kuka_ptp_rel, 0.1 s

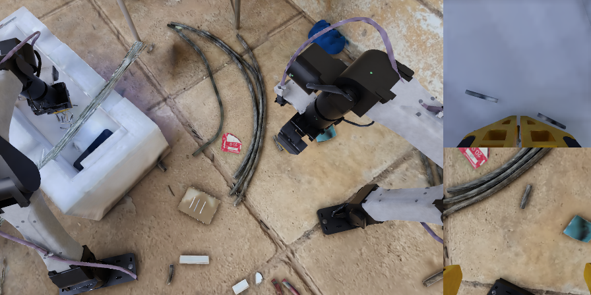R joints 32 78 79 -82 0 0, 210 -223 211, 14 9 -99, 53 -85 0, 94. L joints 5 129 114 -65 0 -3, 480 395 86, 18 3 -98, 13 -99 -1, 1. Camera -3 -1 796, 33 -4 -94, -21 -98 -3

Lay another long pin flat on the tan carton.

L: PTP_REL {A1 0.01, A2 -2.76, A3 0.02, A4 -0.01, A5 -0.04, A6 0.02}
L: GRIP(0.0)
